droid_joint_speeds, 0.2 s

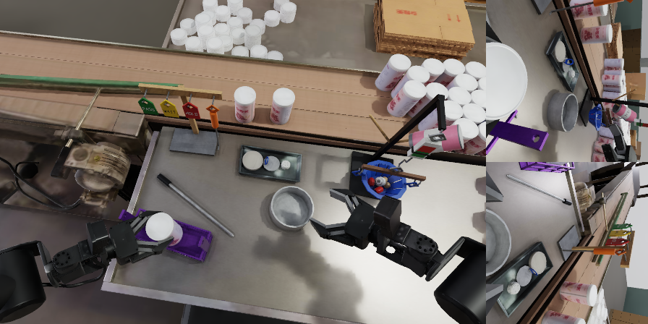R joints 9 -69 20 -132 -46 15 14, 357 -121 166, 46 78 -42, 87 -50 0, 82. L joints -29 94 -95 -115 44 -39 -3, 266 252 109, 56 -74 -37, -79 -61 2, 63. Camera 156 37 785, 42 6 -90, 14 -99 0

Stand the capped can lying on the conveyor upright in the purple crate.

[0.00, 0.00, 0.00, 0.00, 0.00, 0.00, 0.00, 0.23, 0.02, -0.10, -0.02, 0.11, -0.02, -0.04, 0.02, 0.78]
